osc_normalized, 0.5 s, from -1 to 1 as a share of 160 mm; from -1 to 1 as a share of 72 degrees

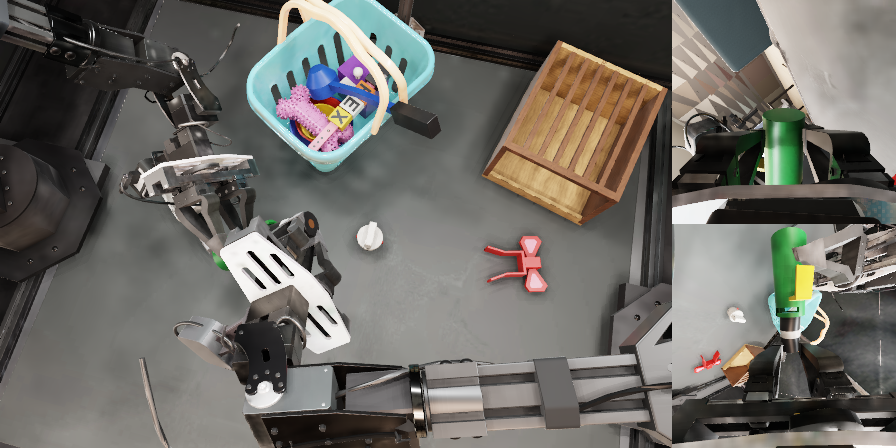R 19 41 200, 77 15 -62, 39 65 65, 28. L -9 123 141, -79 -54 -28, 52 -37 -77, 38. Camera -115 -29 700, 28 8 -96, 24 -97 -1

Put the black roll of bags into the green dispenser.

[-0.031, 0.110, -0.051, -0.014, 0.000, 0.008, 1.00, -0.001, -0.004, 0.004, -0.002, -0.001, 0.000, 1.00]
